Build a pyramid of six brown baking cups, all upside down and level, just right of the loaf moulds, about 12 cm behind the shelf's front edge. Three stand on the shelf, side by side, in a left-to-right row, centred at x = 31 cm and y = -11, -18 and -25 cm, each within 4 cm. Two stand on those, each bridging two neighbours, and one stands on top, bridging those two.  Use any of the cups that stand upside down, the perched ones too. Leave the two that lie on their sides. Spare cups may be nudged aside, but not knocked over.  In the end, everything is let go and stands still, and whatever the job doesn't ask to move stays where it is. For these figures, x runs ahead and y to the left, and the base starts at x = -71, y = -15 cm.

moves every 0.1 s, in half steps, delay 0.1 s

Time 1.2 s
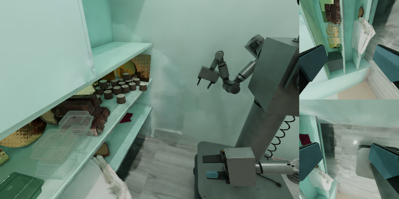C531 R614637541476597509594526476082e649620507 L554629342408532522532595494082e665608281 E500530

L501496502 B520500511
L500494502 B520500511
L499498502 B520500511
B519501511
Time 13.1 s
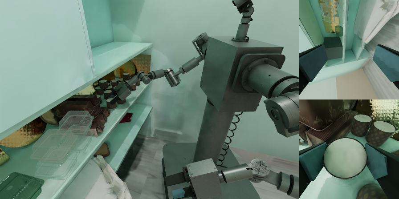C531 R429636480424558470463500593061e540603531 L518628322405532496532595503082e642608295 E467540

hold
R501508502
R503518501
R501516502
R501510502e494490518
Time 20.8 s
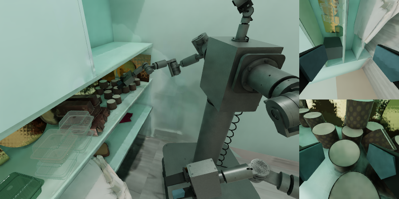C531 R432635538420557484481500598074e551593569 L518628322405532496532595503082e642608295 E467540

R485520495e485486495
R493508500502498499480
R500502500500500500480
R500498500500500500492
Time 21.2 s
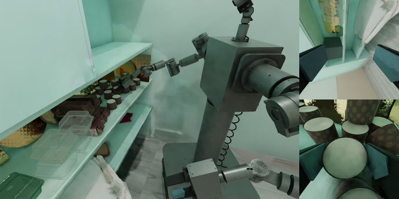C531 R429639536420558484480500598061e548591567 L518628322405532496532595503082e642608295 E467540

hold
hold
hold
R500482488500500500506
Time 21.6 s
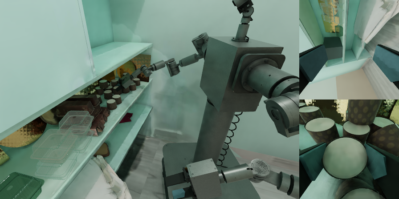C531 R429639536420558483479500598059e548591567 L518628322405532496532595503082e642608295 E467540

R499462475
R515460463499492503500
R534468456499484503500
R552494447500480500500
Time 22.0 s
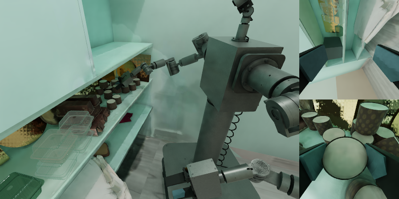C531 R431632529420557480475500597059e548590568 L518628322405532495532595503082e642608295 E467540

R562512436502478499500
R542524446502486499500
R517526459500492500500
R505516478
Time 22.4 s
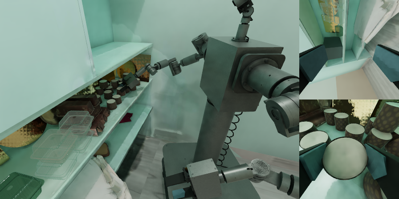C531 R440634519423557471464499593059e552592571 L518628322405532496532595503082e642608295 E467540

R502504492
hold
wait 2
R500510500
R498518501
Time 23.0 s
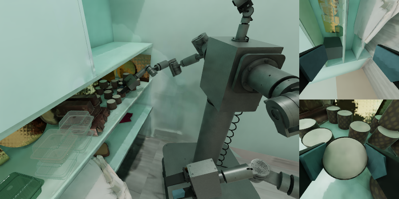C531 R441636517424557470463499593059e552593570 L518628322405532496532595503082e642608295 E467540

R498516501
R500510500
R500504500500500500516
R500502500500500500516
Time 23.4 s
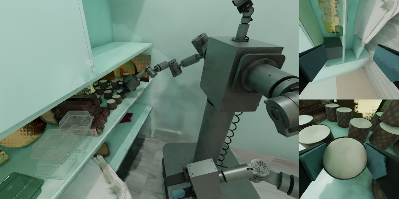C531 R441638517424557470463500593063e552594569 L518628322405532496532595503082e642608295 E467540

R500500500500500500507
hold
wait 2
R516482507
R531462512
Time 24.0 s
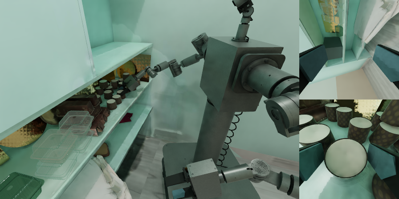C531 R441638517424557470463500593074e552594569 L518628322405532496532595503082e642608295 E467540

R548446539500520500500
R562440563500538500500e552510534
R568460587498544501500e559514531
R567480609500550500500
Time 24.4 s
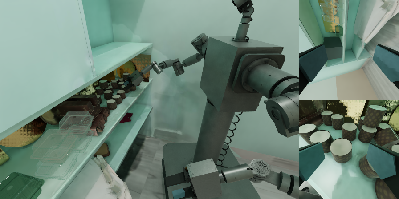C531 R452627526420557484480500598074e561595575 L518628322405532495532595503082e642608295 E467540

R562506612499550498500
R551518605500546500500
R537522578502534499500
R524516551500522500500
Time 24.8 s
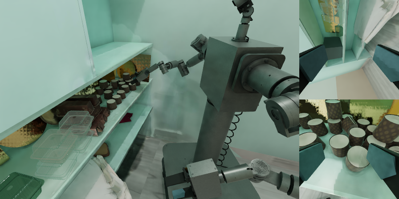C531 R463628547419557511513500599074e571598579 L518628322405532495532595503082e642608295 E467540

R511508526500510500500
R503504505
hold
hold
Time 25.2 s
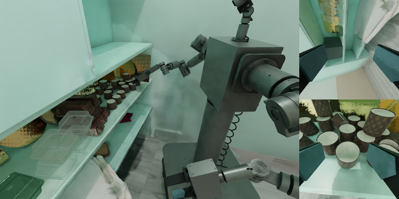C531 R466629554420557519523500597074e574600579 L518628322405532496532595503082e642608295 E467540

R491514505
R482528509
R479536511
R474542511
R480532510
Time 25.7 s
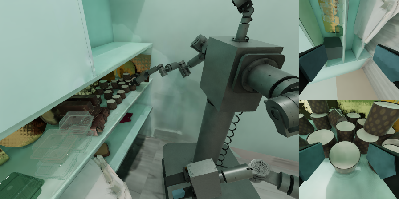C531 R462635557420557519523499597074e573601578 L518628322405532496532595503082e642608295 E467540

R489522505
R494510501500500500480
R498502501500500500480
R500500500500502500492
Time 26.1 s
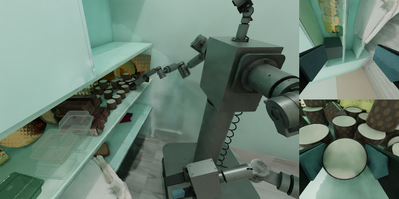C531 R460639558420557519523499597061e572602576 L518628322405532496532595503082e642608295 E467540

R500500500500500500495
R500500500498500501495
R500500500500500500495
R513484490499500498505
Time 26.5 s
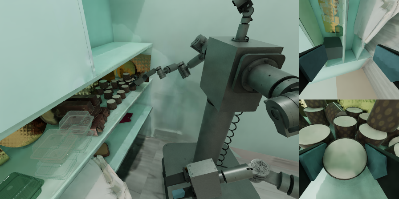C531 R459639557420557519523500597060e572602576 L518628322405532496532595503082e642608295 E467540

R526468481
R533450454
R536440428
R517444398
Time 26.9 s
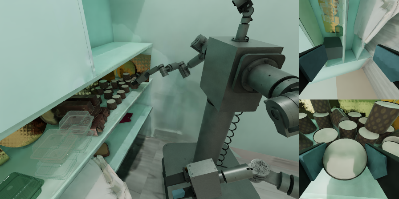C531 R465633553421558520524499597060e573601577 L518628322405532496532595503082e642608295 E467540

R502454381
R480466373e423528399
R461474373e421520389
R444480380
